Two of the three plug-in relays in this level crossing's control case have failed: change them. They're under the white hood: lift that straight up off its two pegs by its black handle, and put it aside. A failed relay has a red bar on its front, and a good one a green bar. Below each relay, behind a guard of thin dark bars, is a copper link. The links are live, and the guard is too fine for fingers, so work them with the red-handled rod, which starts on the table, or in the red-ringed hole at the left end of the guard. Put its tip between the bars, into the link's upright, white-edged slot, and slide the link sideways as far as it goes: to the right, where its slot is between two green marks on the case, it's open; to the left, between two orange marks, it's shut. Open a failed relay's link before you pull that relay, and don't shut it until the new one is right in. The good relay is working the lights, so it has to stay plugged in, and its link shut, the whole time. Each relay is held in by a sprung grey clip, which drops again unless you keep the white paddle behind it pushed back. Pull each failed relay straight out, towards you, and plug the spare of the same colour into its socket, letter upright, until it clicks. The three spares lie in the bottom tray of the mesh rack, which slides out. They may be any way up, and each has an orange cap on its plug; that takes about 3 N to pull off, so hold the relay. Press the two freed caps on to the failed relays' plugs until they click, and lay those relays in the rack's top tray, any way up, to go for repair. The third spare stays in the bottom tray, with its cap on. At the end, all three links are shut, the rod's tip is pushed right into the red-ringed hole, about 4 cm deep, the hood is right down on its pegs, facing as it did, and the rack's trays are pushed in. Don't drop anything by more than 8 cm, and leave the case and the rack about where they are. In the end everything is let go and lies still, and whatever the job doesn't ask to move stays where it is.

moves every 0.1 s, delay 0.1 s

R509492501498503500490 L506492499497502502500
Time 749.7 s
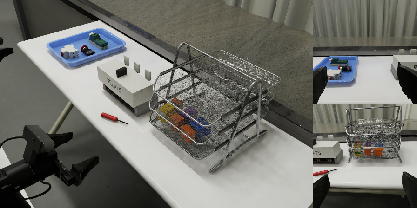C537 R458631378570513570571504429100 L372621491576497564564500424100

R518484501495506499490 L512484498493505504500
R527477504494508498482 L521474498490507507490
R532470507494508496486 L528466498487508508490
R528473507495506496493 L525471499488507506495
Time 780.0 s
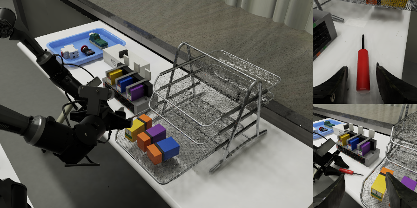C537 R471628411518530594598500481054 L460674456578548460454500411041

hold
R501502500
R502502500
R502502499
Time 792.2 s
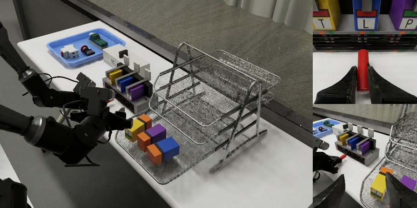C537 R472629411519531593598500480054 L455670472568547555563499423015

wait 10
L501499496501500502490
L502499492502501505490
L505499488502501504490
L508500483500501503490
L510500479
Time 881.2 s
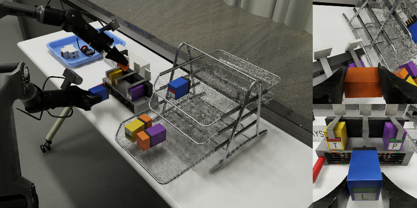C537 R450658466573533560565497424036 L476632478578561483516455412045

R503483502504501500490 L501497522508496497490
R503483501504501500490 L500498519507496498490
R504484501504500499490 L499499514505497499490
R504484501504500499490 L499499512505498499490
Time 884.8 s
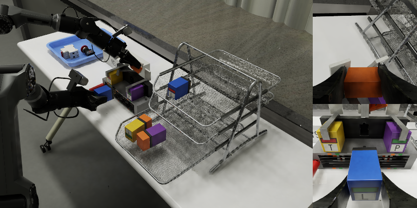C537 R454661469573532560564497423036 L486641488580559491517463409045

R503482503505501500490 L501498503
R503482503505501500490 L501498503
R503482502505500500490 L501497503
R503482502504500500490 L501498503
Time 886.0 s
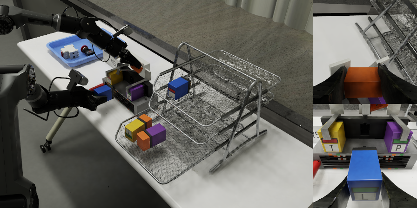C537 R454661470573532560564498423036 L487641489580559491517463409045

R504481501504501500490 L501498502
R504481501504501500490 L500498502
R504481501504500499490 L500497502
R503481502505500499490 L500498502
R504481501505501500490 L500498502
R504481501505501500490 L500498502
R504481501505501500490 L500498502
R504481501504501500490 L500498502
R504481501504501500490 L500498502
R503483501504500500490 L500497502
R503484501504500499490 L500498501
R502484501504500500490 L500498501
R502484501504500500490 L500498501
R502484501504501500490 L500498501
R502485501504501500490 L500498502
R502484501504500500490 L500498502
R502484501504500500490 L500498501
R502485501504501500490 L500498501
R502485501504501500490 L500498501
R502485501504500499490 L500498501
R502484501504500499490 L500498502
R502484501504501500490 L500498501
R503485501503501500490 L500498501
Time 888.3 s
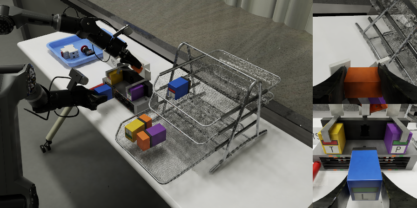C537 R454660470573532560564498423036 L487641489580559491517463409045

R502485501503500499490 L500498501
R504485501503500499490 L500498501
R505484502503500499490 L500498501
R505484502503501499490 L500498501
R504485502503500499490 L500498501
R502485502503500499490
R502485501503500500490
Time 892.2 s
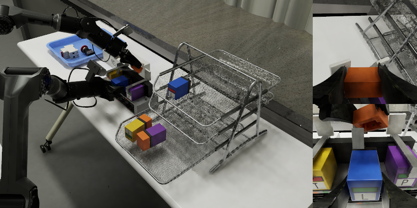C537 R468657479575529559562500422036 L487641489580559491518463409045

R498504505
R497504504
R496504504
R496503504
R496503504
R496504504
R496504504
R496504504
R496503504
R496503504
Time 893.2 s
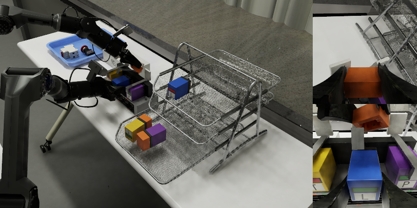C537 R469657480575529560562500422036 L487641489580559491518463409045

R497503503
R497502503
R498502503
R498502503
R498502503
R498502502
R498502502
R498502502
R498502502
R498502502
R498502502
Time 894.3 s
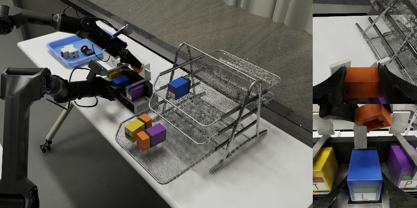C537 R468657480574530560563500422036 L487640489580559491518463409045

R499501501
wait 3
R502502502
R504503504
R505504505
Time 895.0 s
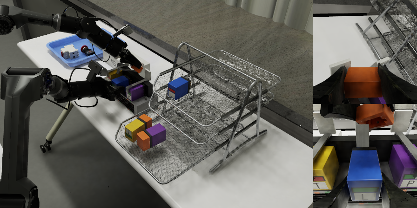C537 R468658481574530561563500423036 L487640489580559491518463409045

R506504504
R504503503
R502502501
R501502500
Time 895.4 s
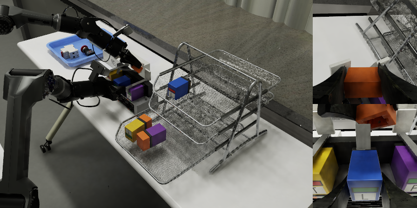C537 R470658482574530561564501423036 L487640489580559491518463409045

R501502500
R501502500
R501502500
R501502499
R500502499
R500502499
R500502499
R500502499
R501502499
R500502499
R500502499
R500502499
R500502499
R500502499
R500502499
R500502499
R500502500
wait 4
R504499500
R508497500500501499490
R511495500501502499490
R514493500501503498490
R516491499502504498490
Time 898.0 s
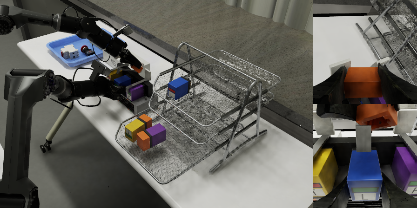C537 R470659483573530561564500423036 L487640489580559491518463409045

R518490499502504498490
R516490498502504498490
R514490497502504498490
R513490496503504498490
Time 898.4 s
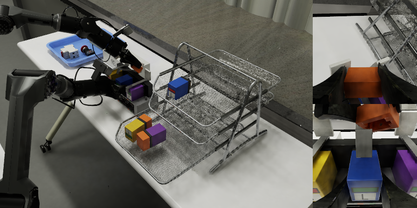C537 R471658484573530561564499423036 L487640489580559491518463409045

R513490496503504498490
R511492497502504499490
R508493497502503499490
R506494498502502499490
R503496499501502500490
R502497499
R502496499
R502496499
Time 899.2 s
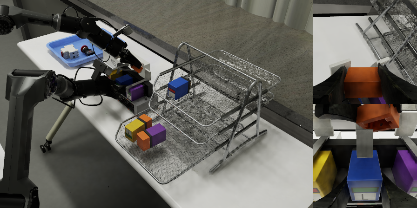C537 R471658484573530561564499423036 L487640489580559491518463409045

R502496499
R503496499
R502496499
R502497499
R502497499
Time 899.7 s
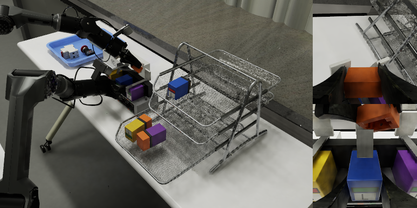C537 R471658484574530561564499423036 L487640489580559491518463409045

R503496499
R502497499
R502496499
R502496499
R502496499
R502496499
R503496499
R502497499
R502497499
R503497499
R502497499
R502497499
R503497499
R502497499
R502497499
R502497499
R502497499
R503497499
R502497499501501500522
R502497499501501500522
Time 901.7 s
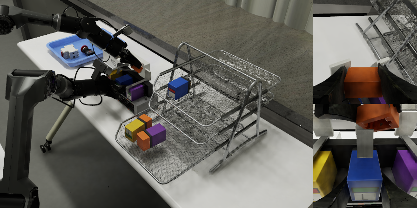C537 R471658484574530560563499423039 L487640489580559491518463409045

R502497500501500500515
hold
R498499501
R498499502
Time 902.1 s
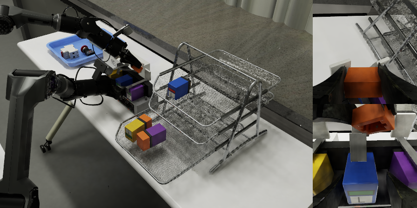C537 R473658483575530559562499422056 L487640489580559491518463409045

R497499502
R497499502
R497499502
R490499497
R483499492
R474498486
R467498484
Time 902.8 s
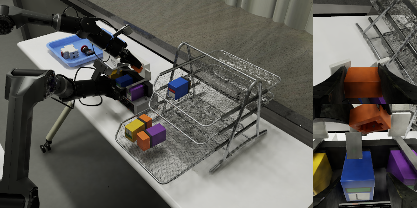C537 R471658481575529559562500421056 L487640489580559491518463409045

R460495487499498501500 L493498495
R457494489 L486496490
R463496492 L485496489
R468498504497499501500 L478492488
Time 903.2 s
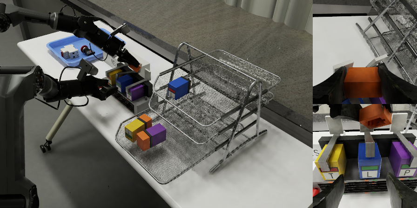C537 R460654478575529560562502422056 L484639488580559492518463409045

R471501516496499501500 L471488488
R478502519496499501500 L474488490
R484505516496499500500 L475492497498502502490
R486508512496498500500 L477499503498503503490
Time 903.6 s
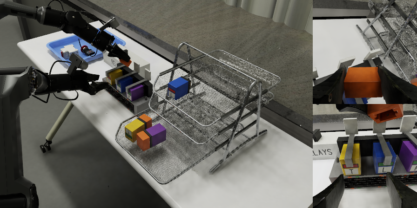C537 R452652482575531559561502421056 L476632488582557495519465408045

R488507511497497500500 L477504505498503504490
R489506510497497500500 L480507501497504504490
R489506509498497500500 L485509496497505504490
R490506506498496500500 L489511494496505504490
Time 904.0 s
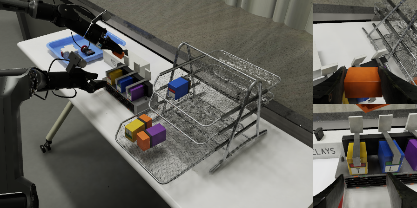C537 R451653485575532557560502420056 L470629494582557497520466408045

R491506504498496500500 L492514493496505504490
R492505504498496500500 L493515493496505504490
R492505504498496500500 L493515493496505504490
R492505504498496499500 L494514492495505504490
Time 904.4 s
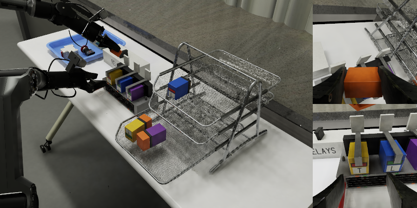C537 R450653485575532557560502420056 L468628497582557497520466408045

R492505504498496499500 L494513492495505504490
R492505504498496499500 L495513490495505504490
R492504504498496499500 L496514487495505504490
R492504504498496500500 L498513485495506504490
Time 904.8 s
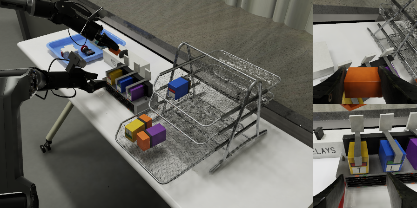C537 R450653485575532557560502420056 L466628500582557498521466408045

R492504504498496500500 L498513483495506504490
R492504504498496500500 L498513483495505504490
R492504505499496499500 L499513484496505504490
R492504505499496499500 L499513484496505504490
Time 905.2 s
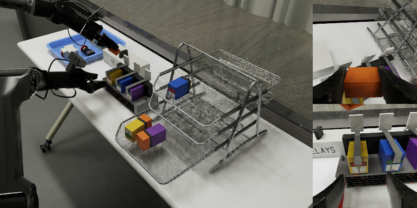C537 R451653485576533557560501420056 L466628500582557497520466408045

R492504505499496499500 L499513484495505504490
R492504504498495499500 L499513485495505504490
R491503504498495499500 L499513485496505504490
R491503505499495499500 L499513484496505504490
R492503505499496499500 L499513484495505504490
R491503505499496500500 L499513484495505504490
R492503505499495500500 L499513485496505504490
R491504504498495499500 L499513484495505504490
R491504504498496499500 L499513484495505504490
R492504504498496499500 L499513484496505504490
R492504504498495499500 L499513484496505504490
R492504504498495500500 L499513484495505504490
R492504504498496500500 L499513485495505504490
R492504504498495499500 L499513485496505504490
R492504504498495499500 L499513484496505504490
R492504504499496500500 L499513484495505504490
R492504504498495499500 L499513484495505504490
R492504504498495499500 L499513485496505504490
R492504504498495499500 L499513484496505504490
R492504504498495499500 L499513484495505504490
R492504504498495499500 L499513484495505504490
R492504504498496500500 L499513485496505504490
R493504503499497500500 L499513484496505504490
R495503502 L499513484495505504490
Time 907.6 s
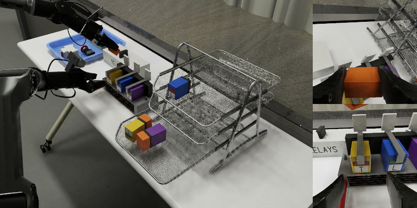C537 R449653486575532558561501421056 L466628500582557497520466408045

R497503501 L499513484495505504490
R498504501 L499513484496505504490
R498504501 L499513484495505504490
R498504501 L499513484495505504490
R499504501 L499513485496505504490
R499504501 L499513484496505504490
R498504501 L499513484495505504490
R498504501 L499513484495505504490
R498504501 L499513484496505504490
R498504501 L499513484496505504490
R499503501 L499513485495505504490
R499503501 L499513485495505504490
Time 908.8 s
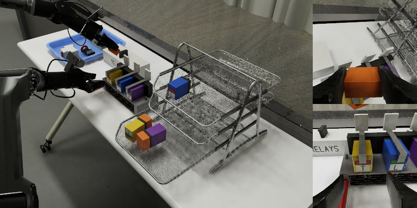C537 R449653486574532559562500422056 L466628500582557497520466408045

R499502501 L499513484495505504490
L499513484496505504490
L499513484496505504490
L499513485495505503490
L499513485495505504490
L499513484496505504490
L499513484495505504490
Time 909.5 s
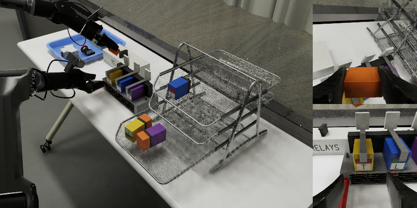C537 R449654486574532559562500422056 L466628499582557497520466408045

L499513484495505504490
L499513485495505504490
L499513484495505504490
L499513484495505504490
R508502507 L505522485494505504490
R515505514500499500500 L511531485493506505490
R520505519 L515537486493506506490
R523502519 L516539487493506506490
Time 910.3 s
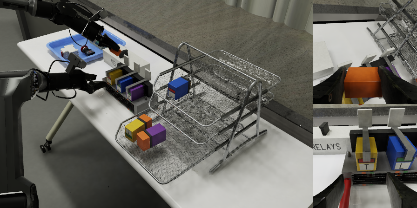C537 R450656489573533560563501423056 L468630500582557496520465408045

R520499515 L513534486493506506490
R516496513 L512526486494506505490
R513495511500499500500 L511520487494506504490
R512494510 L509519487494506504490
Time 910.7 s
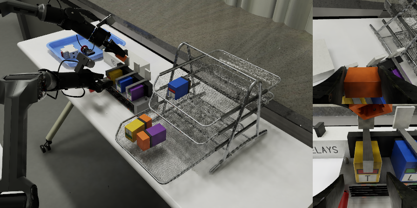C537 R455658493573533560564500423056 L472636502581558495520464409045

R510494507 L506521487495506505490
R510494507 L505523488495505505490
R509494507 L505524488494505505490
R510494507 L505524488494505505490
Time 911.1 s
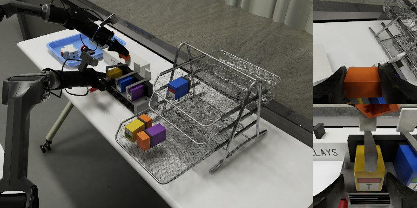C537 R458658496572533561565499424056 L475636503582557494519464409045

R510494506 L504524488494505506490
R508493504 L502524486494505506490
R505493503 L500523484494505506490
R503492502 L499522484495505506490
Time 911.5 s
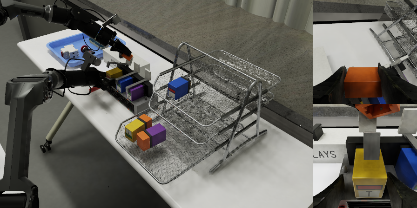C537 R460659497572533560564499423056 L477637504582557494519464409045

R503492502 L498522484495505506490
R503492502502500501464 L498522483495505506490
R503492502502500501464 L498522484495505505490
R503493502502500501478 L498522484494505505490
